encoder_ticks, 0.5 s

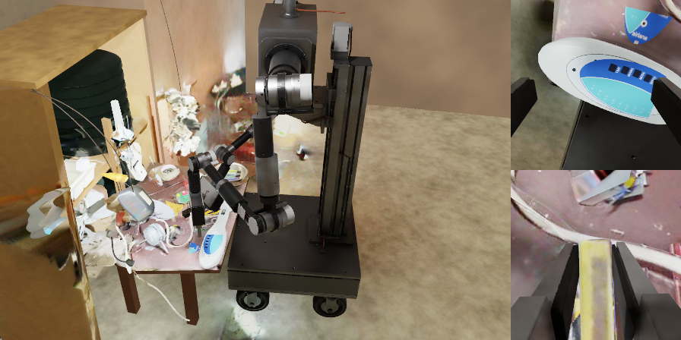R joints 108 -98 -139 -53 0 33 13, 426 77 52, 48 39 -79, 63 -78 0, 16. L joints -84 -75 141 -111 -5 95 -70, 367 268 163, 0 0 -100, 30 -96 0, 62. Torso joints 501. Base. Camera 28 1542 1319, 8 -82 -56, -100 -10 0
3272,931,462,1446,2051,2429,2195,16,1092,1198,3650,785,1992,3131,1252,62,501,0,0,2048

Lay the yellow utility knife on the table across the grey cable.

3329,991,476,1327,2182,2564,2112,0,1092,1198,3650,785,1992,3131,1252,62,501,0,0,2048
